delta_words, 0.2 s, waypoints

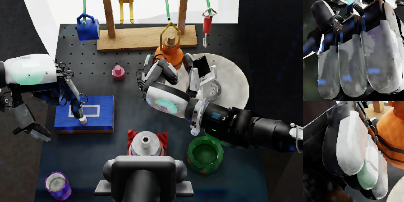R 34 750 521, -2 25 97, 100 2 2, 61, tips 19 111 78, 23 26 87, 22 75 6, 41 72 -3, 58 70 -12. L -179 703 342, 56 49 -66, 79 -7 61, 55, tips 26 -111 79, 29 -34 88, 13 -78 8, 31 -76 -3, 47 -74 -13. Camera 859, -1 87 48, 100 1 0

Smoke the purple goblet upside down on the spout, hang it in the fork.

R right 0 tipaway 0 close 15t500500500i500500500m500500500 L left 8 down 10 near 18 tipaway 6 cw 5 tipleft 4 open 10t500499500i500501500m500500500l500500500
